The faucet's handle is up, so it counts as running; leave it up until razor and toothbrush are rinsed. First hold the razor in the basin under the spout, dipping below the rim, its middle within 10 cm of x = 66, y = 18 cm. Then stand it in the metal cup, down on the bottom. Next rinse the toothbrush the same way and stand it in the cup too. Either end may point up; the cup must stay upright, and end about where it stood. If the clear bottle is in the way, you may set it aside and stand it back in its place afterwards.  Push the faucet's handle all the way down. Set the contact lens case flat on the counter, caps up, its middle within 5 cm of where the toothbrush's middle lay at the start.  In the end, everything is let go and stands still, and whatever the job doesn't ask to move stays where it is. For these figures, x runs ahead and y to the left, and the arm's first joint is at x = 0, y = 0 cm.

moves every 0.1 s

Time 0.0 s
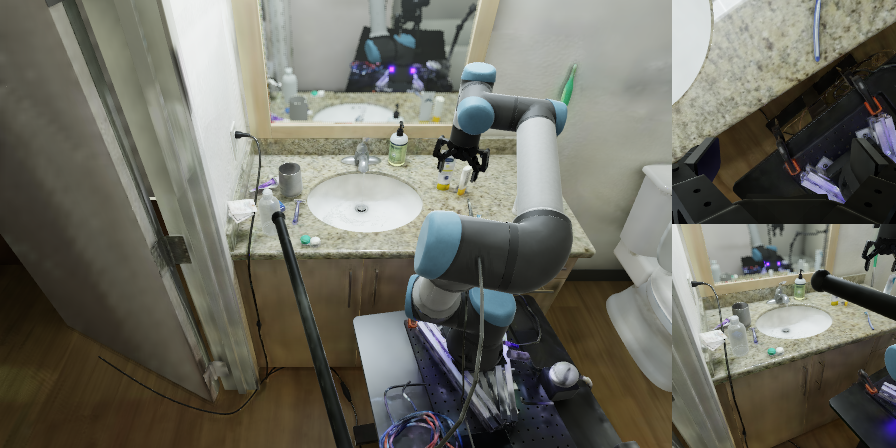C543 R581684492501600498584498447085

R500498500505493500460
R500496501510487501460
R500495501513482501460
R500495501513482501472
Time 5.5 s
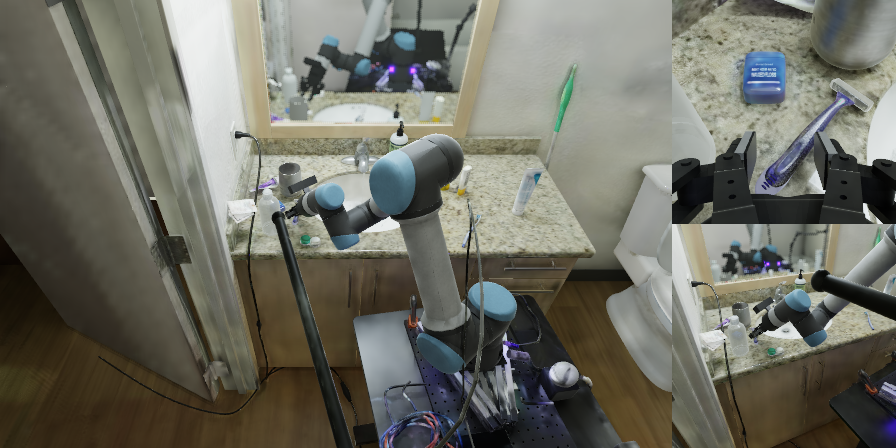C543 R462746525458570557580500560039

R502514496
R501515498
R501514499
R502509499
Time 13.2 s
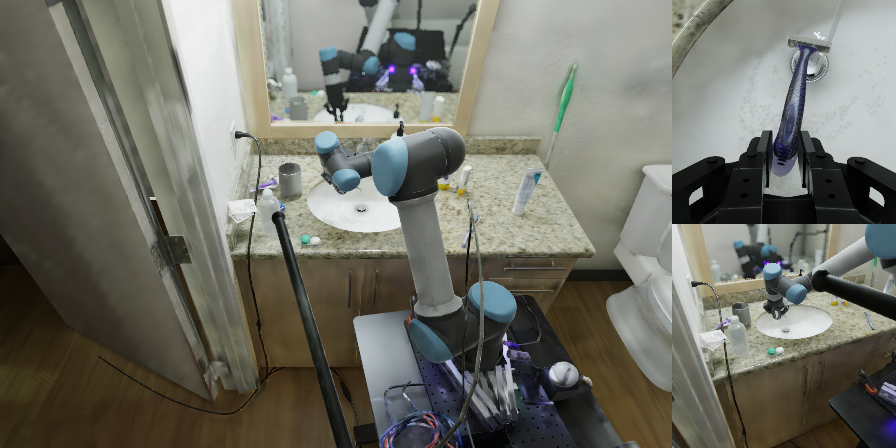C543 R504754565518593532585502447017

R519510517493511501490
R509507507497505500490
R502505501
R501504500
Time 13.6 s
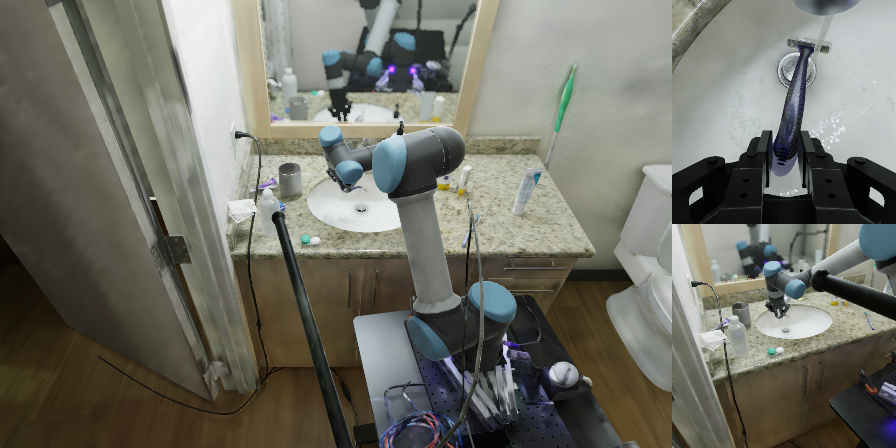C543 R507756568520594527581500441017

R501504500
R501502500
hold
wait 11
R496497500500502502490
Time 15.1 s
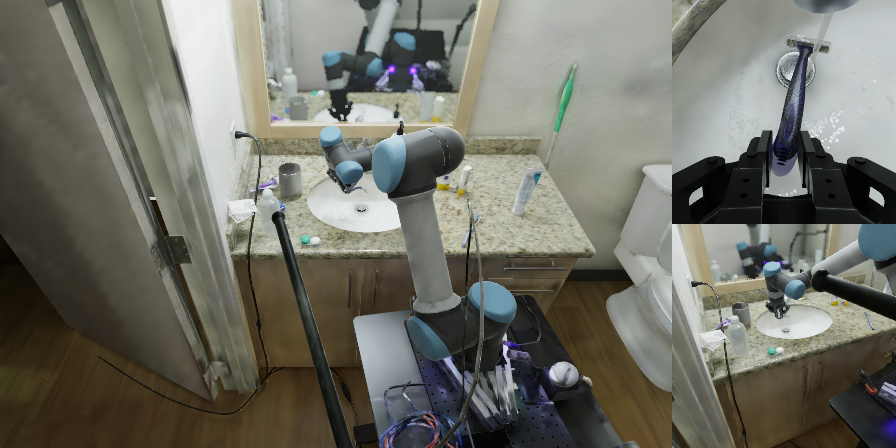C543 R507756568520594527581500441017

R485488502499505508490
R470474503499510516490
R455455503498514523490
R445438501496518528490
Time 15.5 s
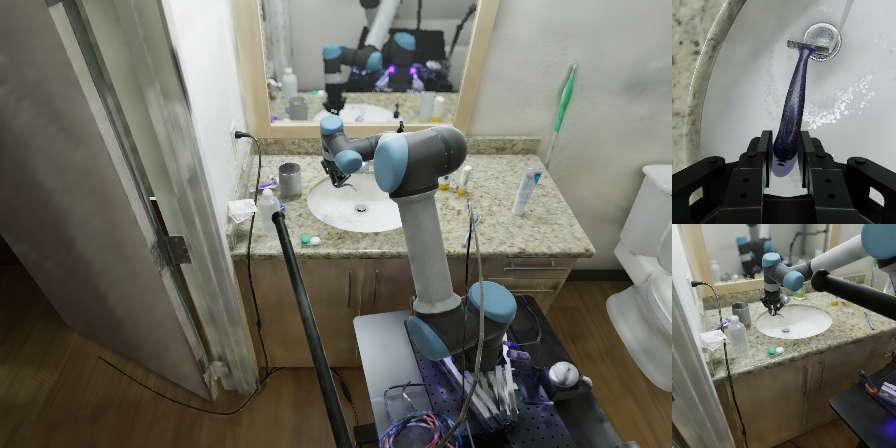C543 R496747568503597522571514431017

R438422498493520532490
R436410494491521534490
R438400488489520534490
R444396483487519532490
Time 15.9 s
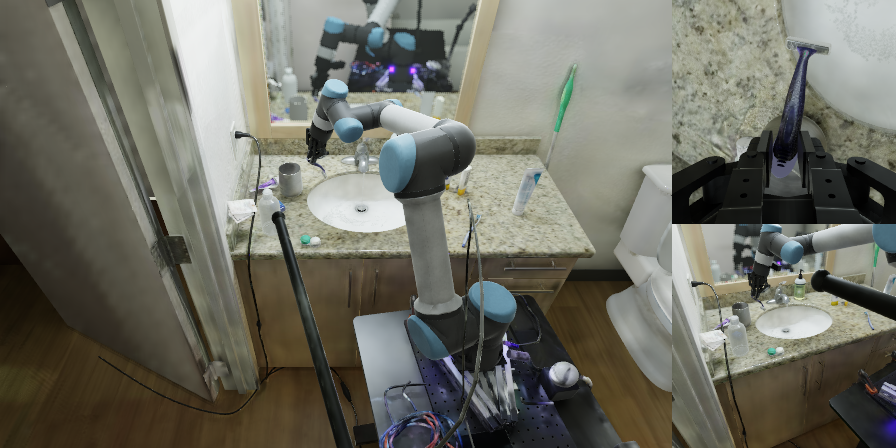C543 R473716566467594514542527413017

R452399479485516529490
R461409479486513524490
R472426481489509519490
R484450487493506511490
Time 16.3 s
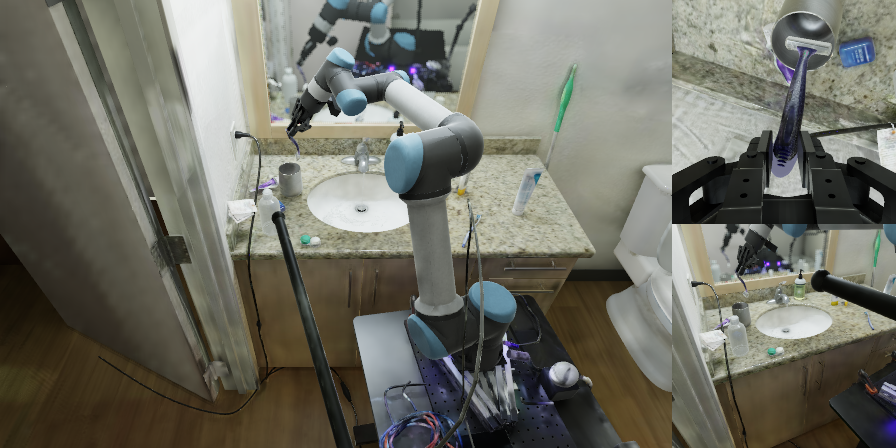C543 R460687559443582506521521404017

R494475493497503505490
R499490498
R500496498
R500495498
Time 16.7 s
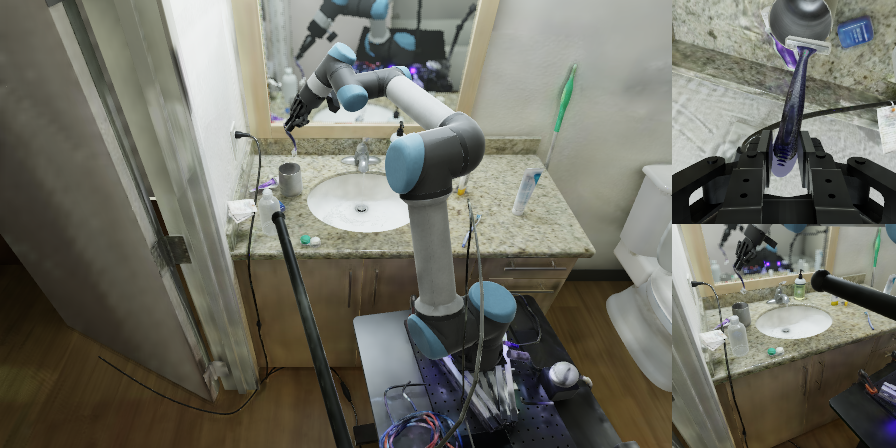C543 R459683558442581505519519404017

R500496498
R500496498
R500497499
R500498499
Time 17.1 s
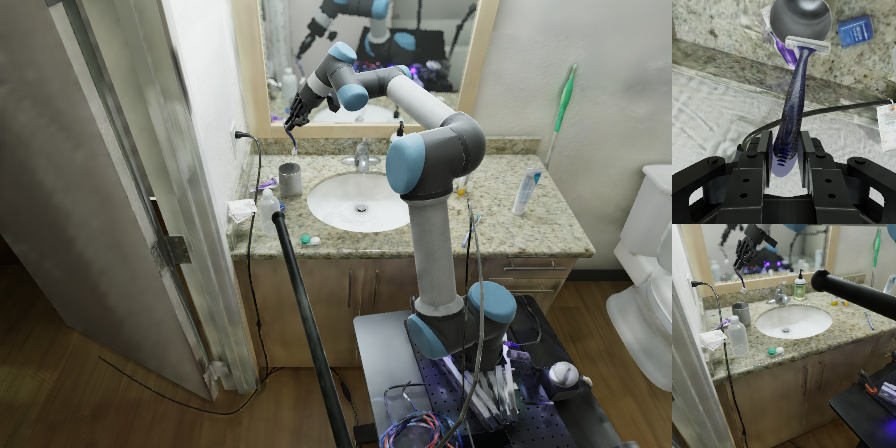C543 R459682558441581505518520404017

hold
hold
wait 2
R498509502500500501490
R495532508499500504490
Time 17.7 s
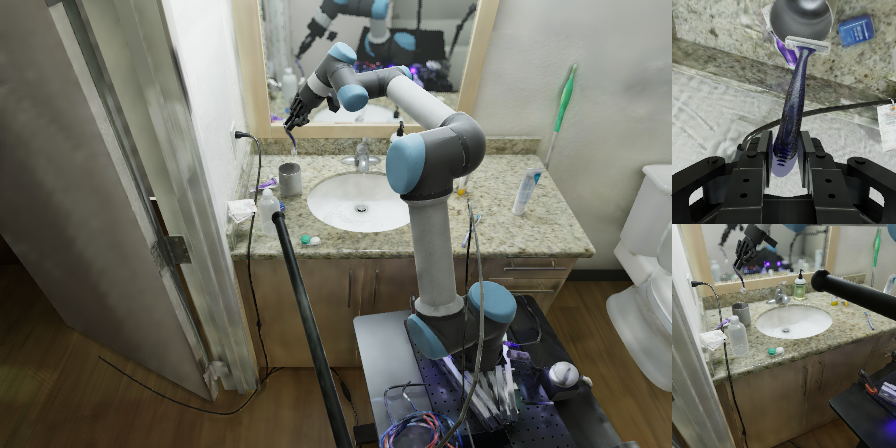C543 R458684558441580506518520404017

R493562514499500507490
R493585515498500509490
R496592509498500509490
R499582503498500508490
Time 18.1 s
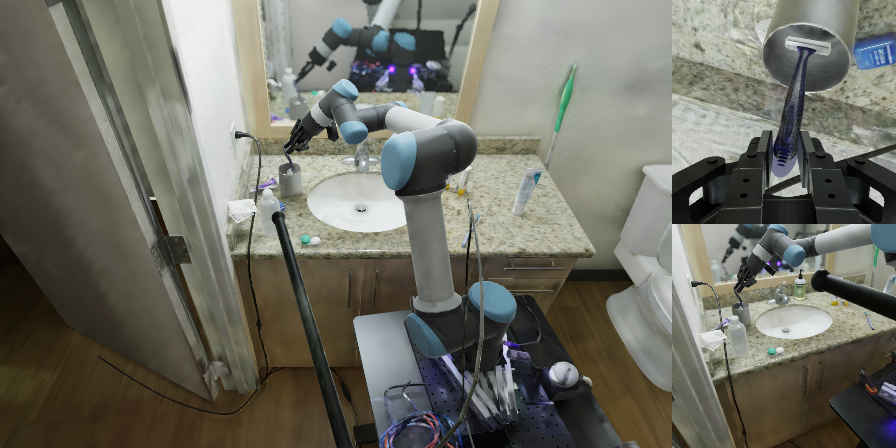C543 R456711562432574504516521404017

R502557499498500505490
R502529500
R501511501
R501505502
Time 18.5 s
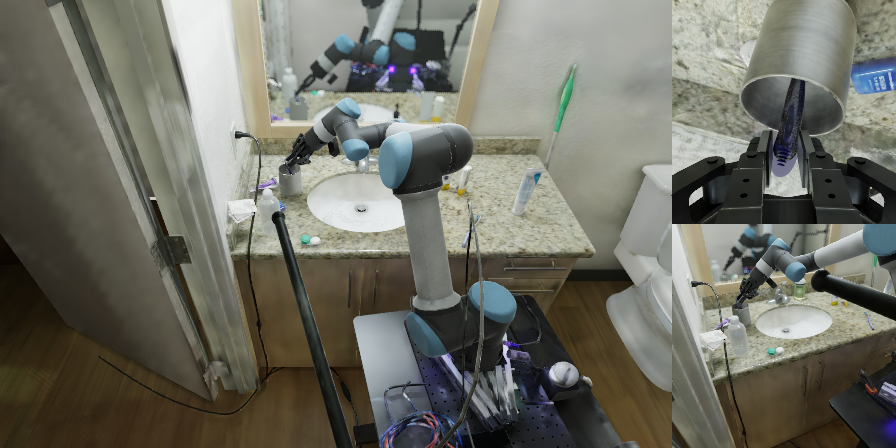C543 R456721562430571504516520403017

R501504501
R501504501
R501504501
R500503501
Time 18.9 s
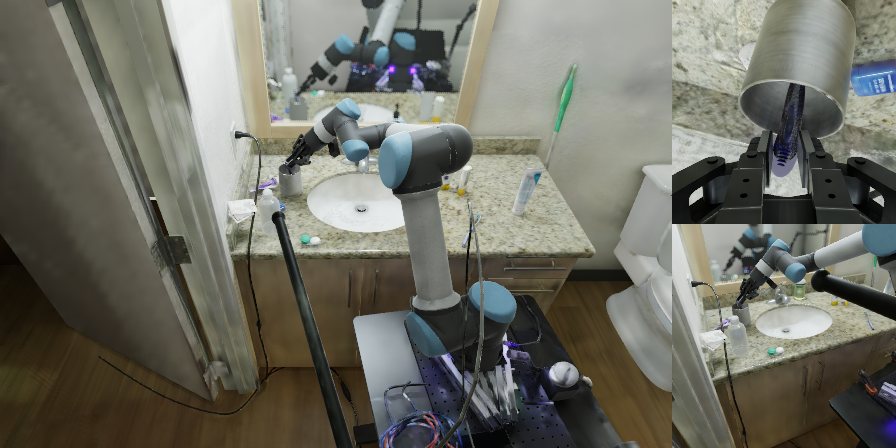C543 R456721562430572503516520403017

hold
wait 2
R500501501
R500502500
R500503500
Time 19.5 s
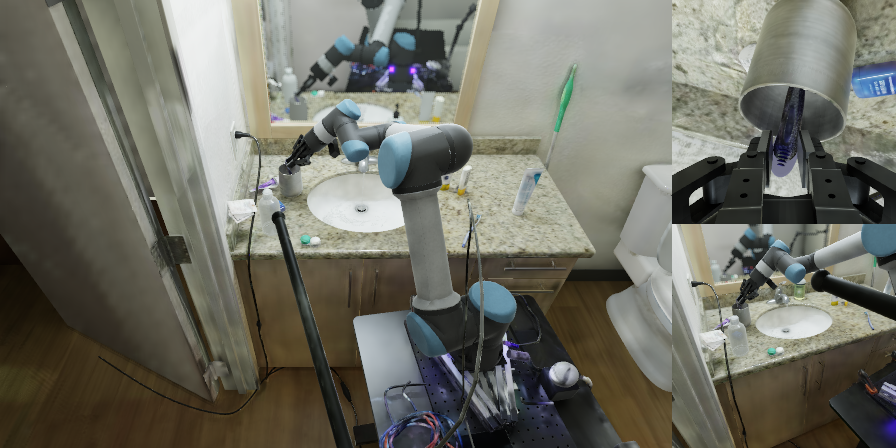C543 R456722562430572503516520403017

R500503500
R500504500
R500504500
R500503499
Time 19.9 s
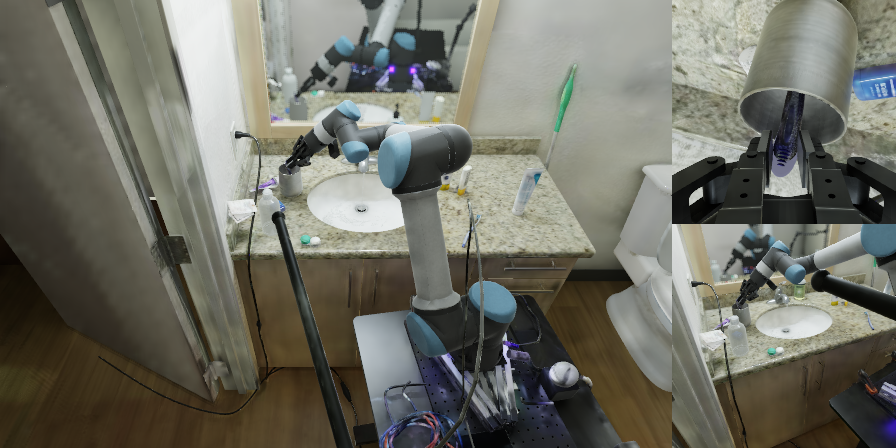C543 R456723562430571503516520403017

R500503499
R500503499
R500504499
R500504499
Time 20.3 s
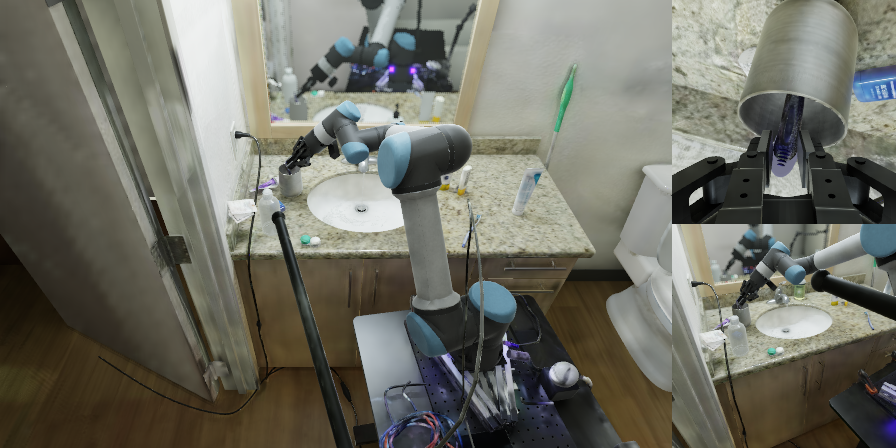C543 R456724562430571503516520403017

R500505499
R500504499
R500504499
R500503499
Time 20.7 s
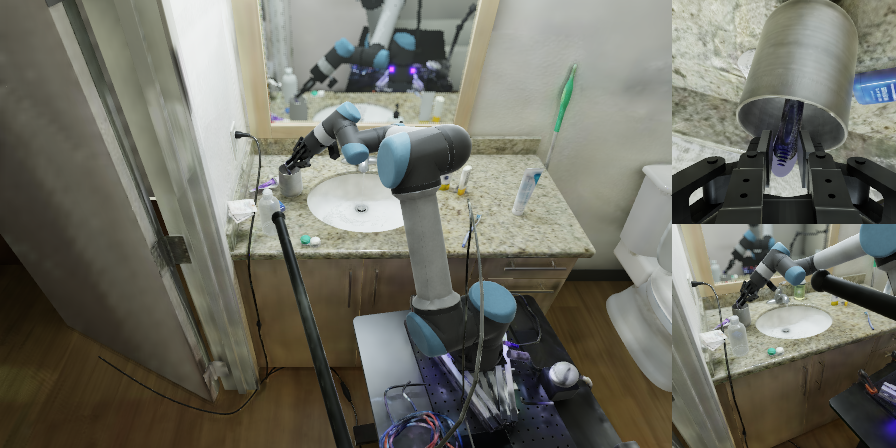C543 R456724562430571503516520403017

R500503499
R501502499
R501502499
hold
hold
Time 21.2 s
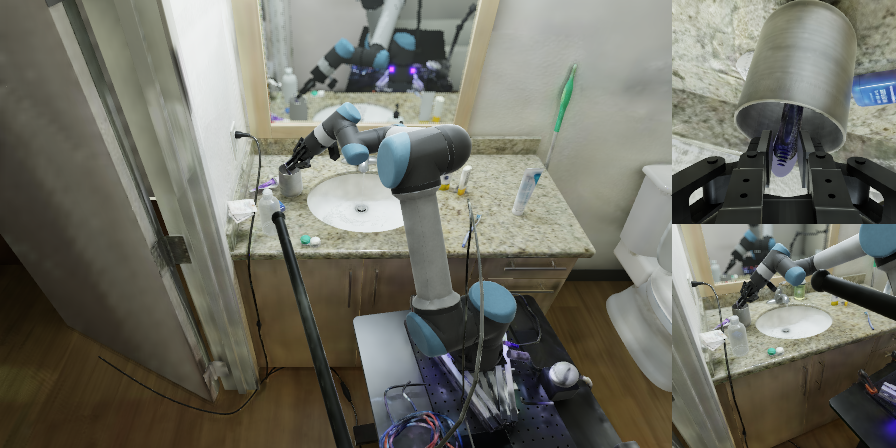C543 R456725562430571503516520403017

hold
R500500499500500500514
R500499500500500500512
R500499500500500500512
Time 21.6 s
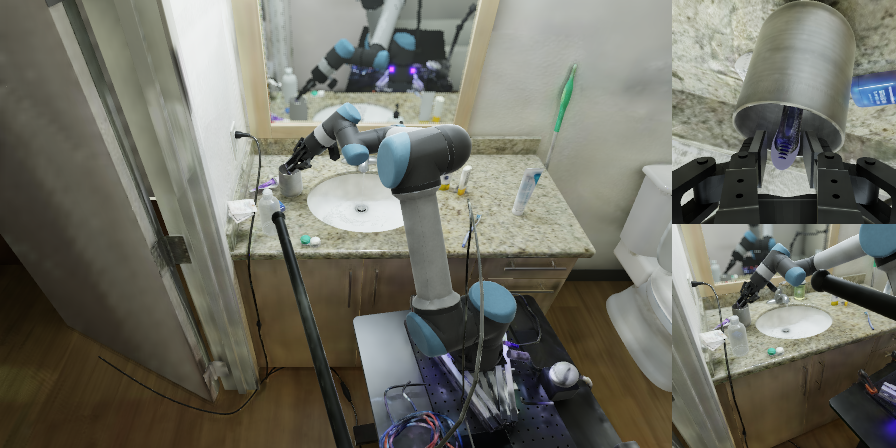C543 R456725562430572503516520403027

R500498500
R500494500
R500490500
R500486500
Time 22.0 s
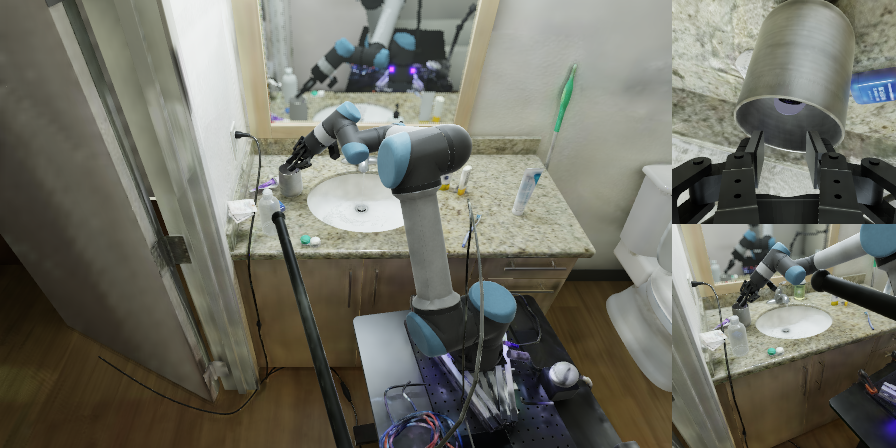C543 R457724562430572503516519403029

R499483500
R499481500
R500481501
R500481500
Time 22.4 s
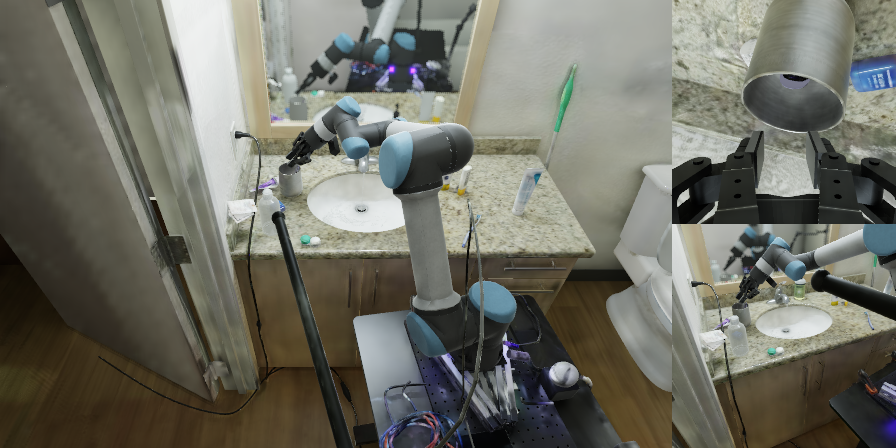C543 R457719562430572503516519403029

R500481501
R499485500
R499491501
R499495500
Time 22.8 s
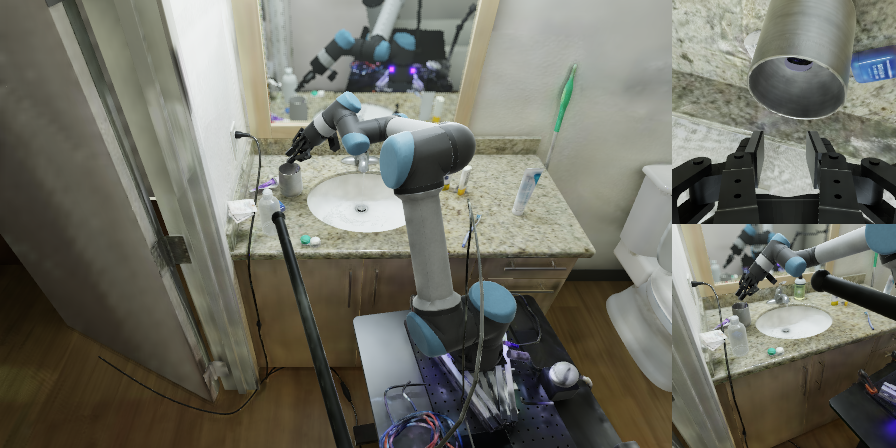C543 R456716562430572503516519403029

R500495500
R500496500
R500496500
R500497500
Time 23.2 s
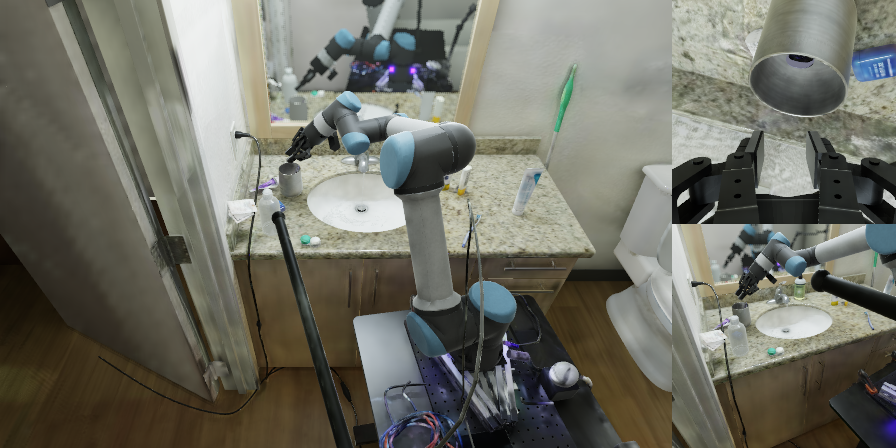C543 R456715562430572503516519403029

R500498500
hold
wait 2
R504500501502500500500
R516503505505500498500
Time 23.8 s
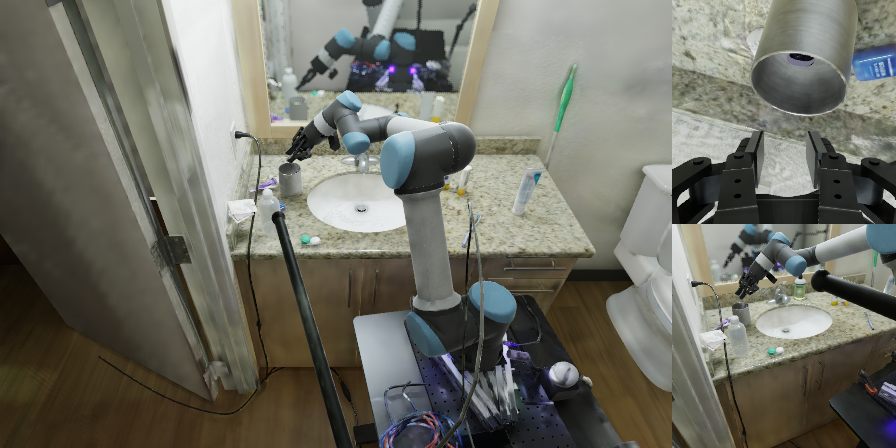C543 R457715562430572504516521403029

R534507509509500495500
R554512512512500492500
R573515513516500489500
R589518511518499486500
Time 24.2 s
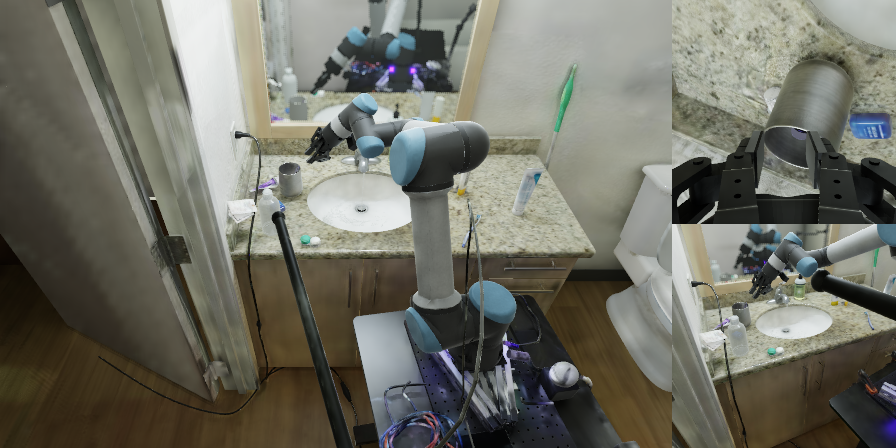C543 R477719566438577516519534408029

R602520507520499482500
R612522499520498479500
R620524490520498475500
R625524480518497473500
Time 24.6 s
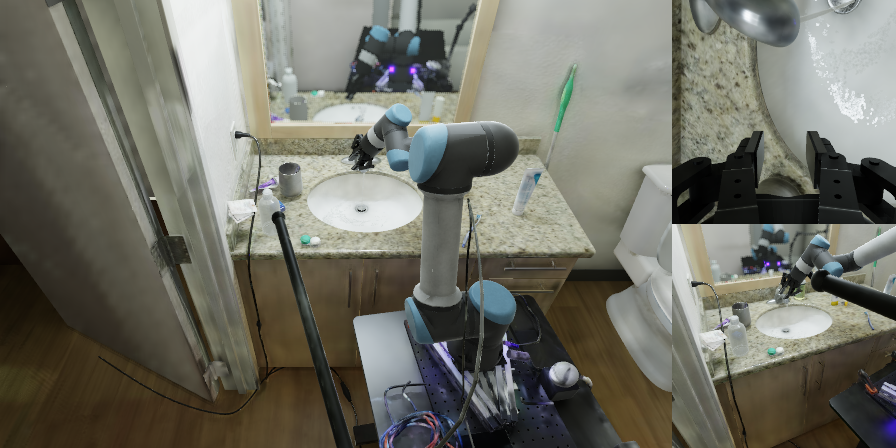C543 R518727565460584535533549419029

R626524469515497470500
R623523457512497469500
R618523446509497468500
R610522437506497468500
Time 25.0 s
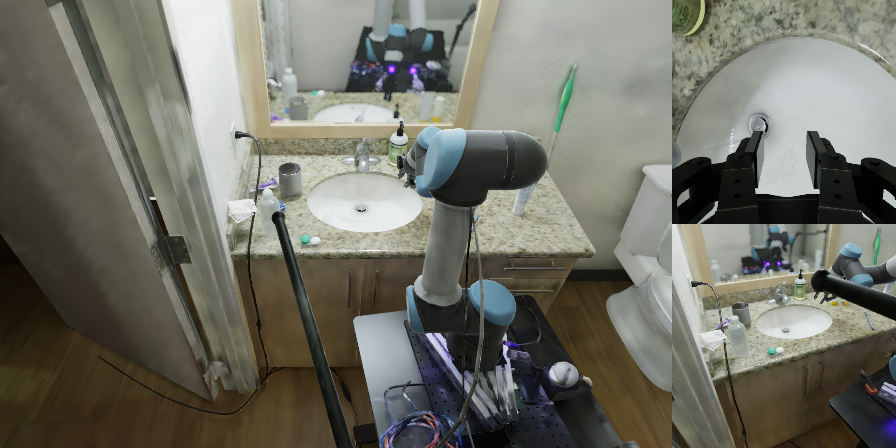C543 R562735550492588548555544429029

R601520431502497469500
R589518427499498470500
R576516427496498473500
R562514430495499476500
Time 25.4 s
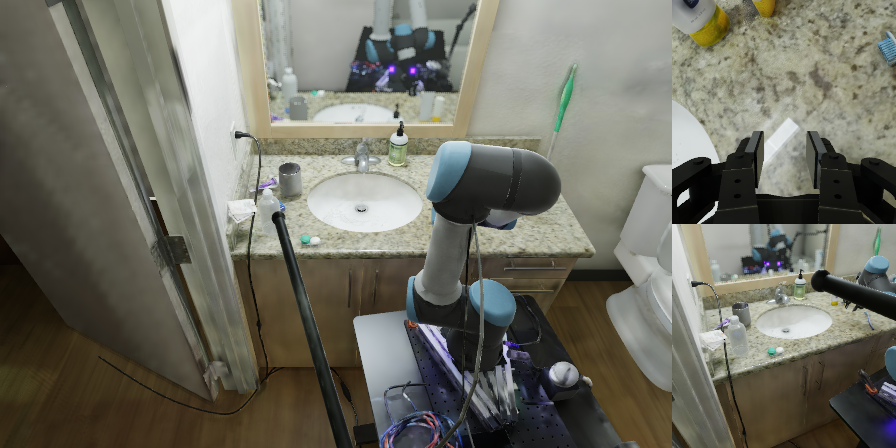C543 R591740527520586548568523430029

R549512436494499480500
R537510445494500484500
R526508458495500488500
R515506474497500493500
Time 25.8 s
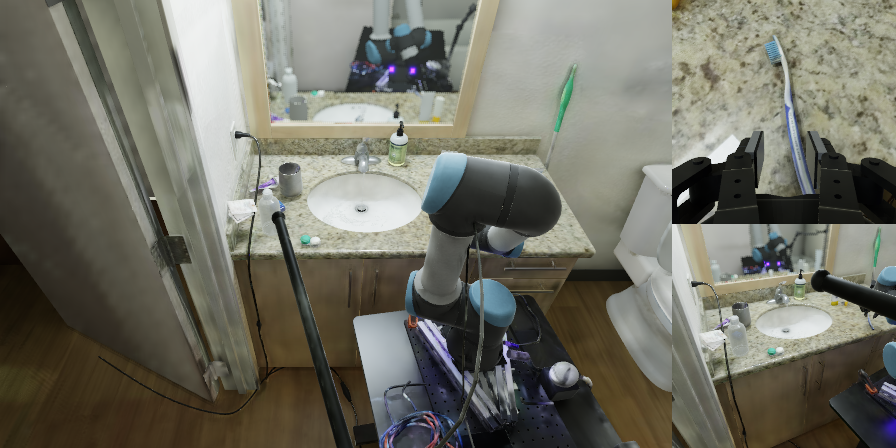C543 R606744506539582542571502430029

R507504488498500497500
R502502496
R501501498
R500501499
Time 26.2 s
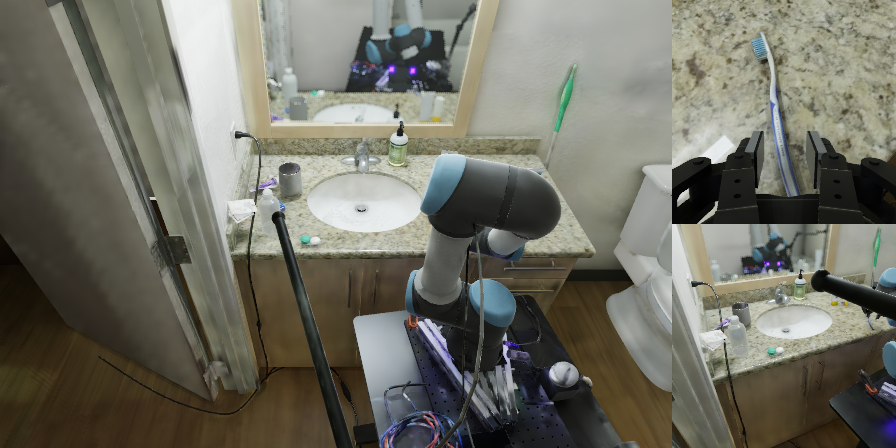C543 R607744504540582541571500430029

hold
R500502499
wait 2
R500504500
R501506501500499500500
R501507502
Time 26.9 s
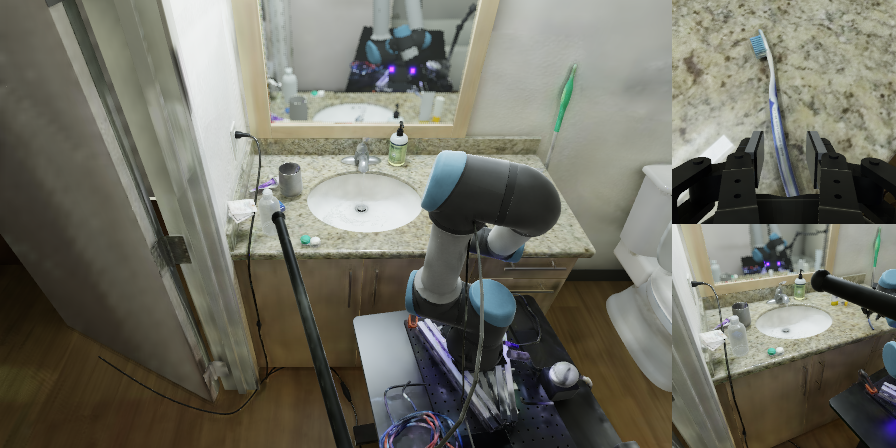C543 R608745504540582541571500430029

R501506501
R500506501500499500500
R500506500
R500506501
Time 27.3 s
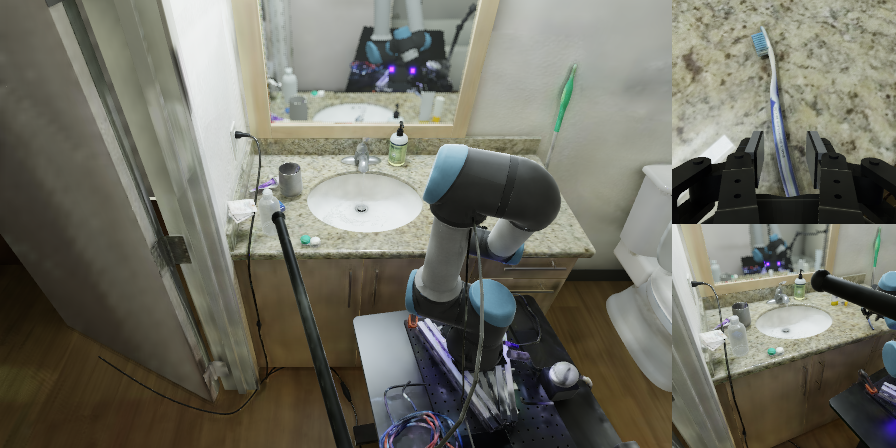C543 R608747505540582542572500431029

R500505500
R500505500
R500504500
R500504500
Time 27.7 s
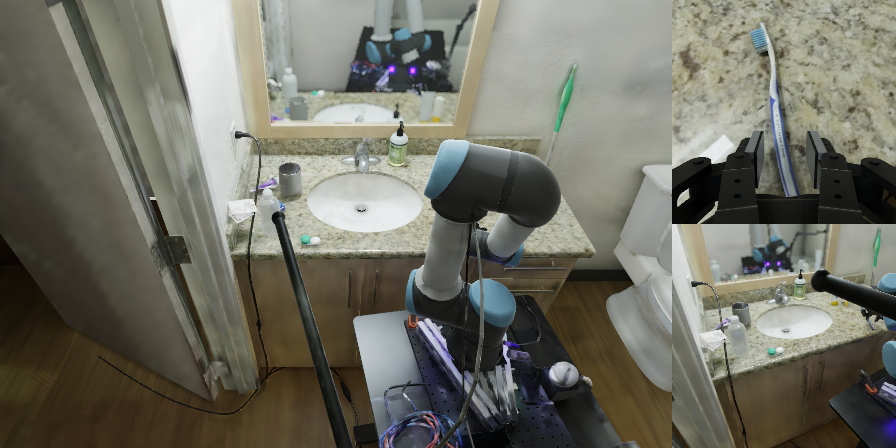C543 R608748505540582541572500431029

R500503500
R500503500
R500503500
R500504500
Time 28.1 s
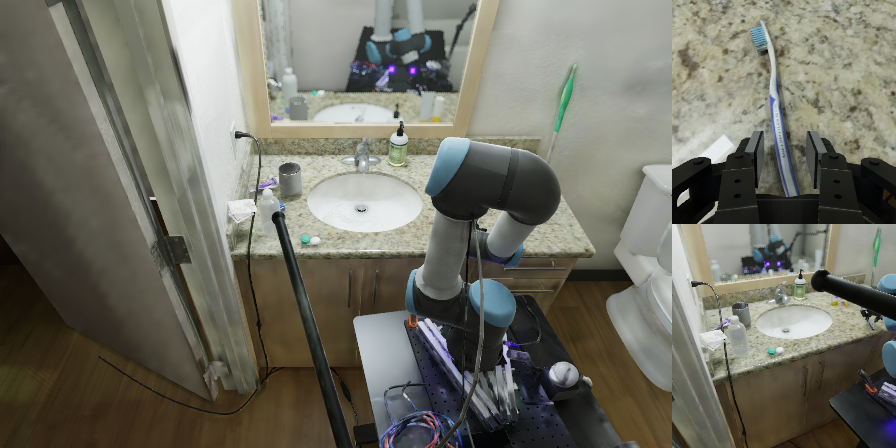C543 R608749505540582541572500431029

R500504500
R500504500
R500503500
R499504499
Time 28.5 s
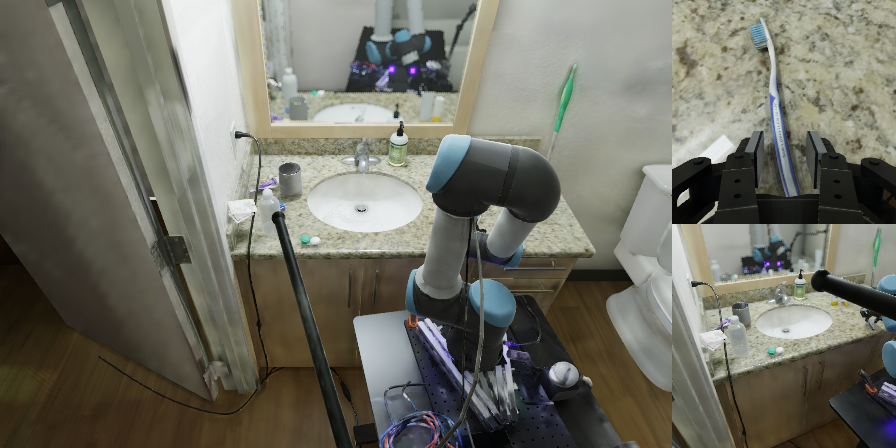C543 R608750505540582541572500431029

R499504499
R500504499
R500502500
hold
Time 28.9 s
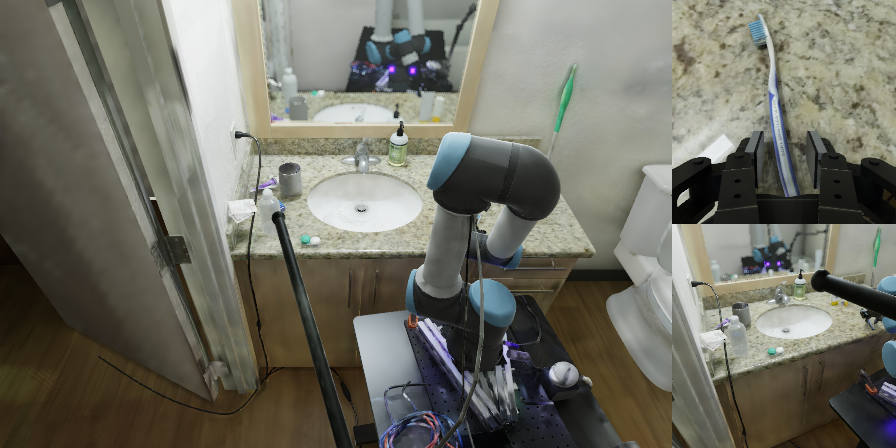C543 R608751505540582541572500431029

hold
hold
hold
R500500500500499500471
R500500501500499500471
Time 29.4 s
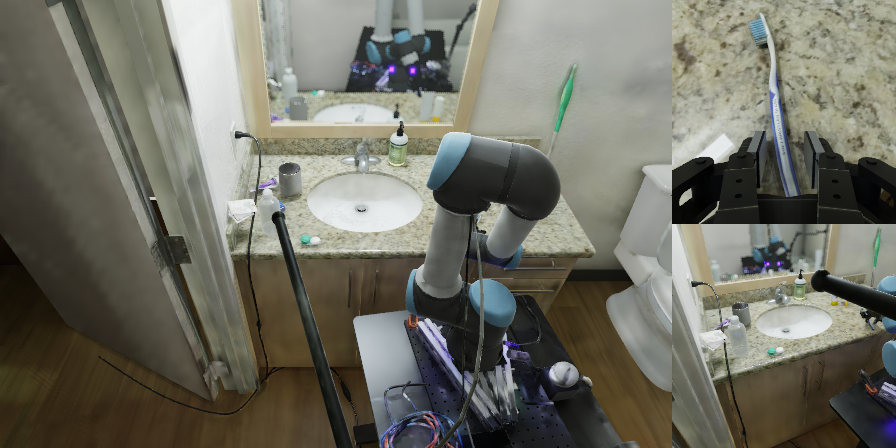C543 R608751505539582542573500431019

R501500501500499500473
R501500501500500500488
R501499500500500500490
R500499500500500500490
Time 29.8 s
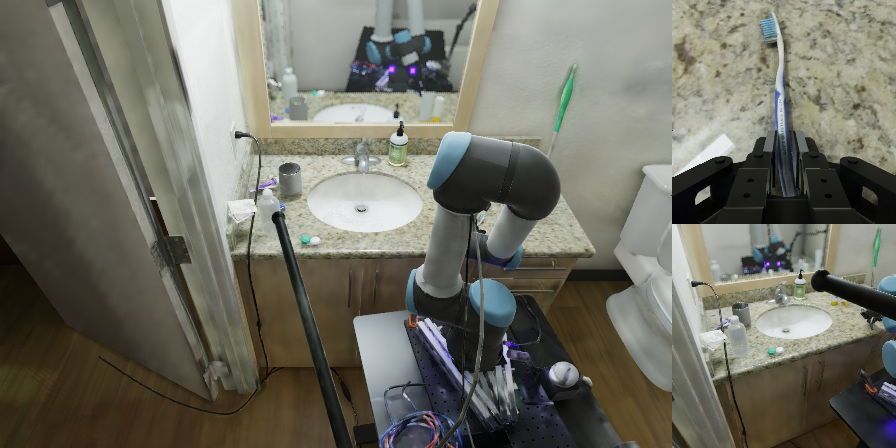C543 R608751505539582542573500431010

R500495500500500500490
R499492500
R497488501
R495487501
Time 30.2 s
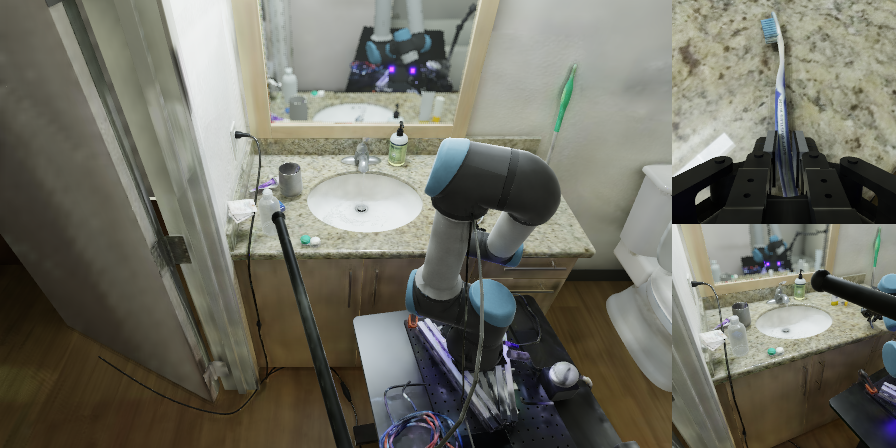C543 R607749505539582541573500431010

R493486502
R492486502
R491487503
R491487502
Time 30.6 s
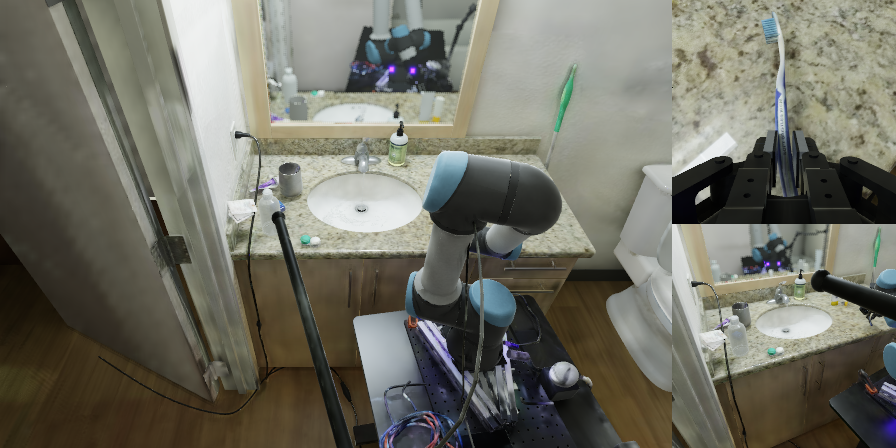C543 R604745505539582541573500431010

R491487502
R491486502
R491486503
R491486503
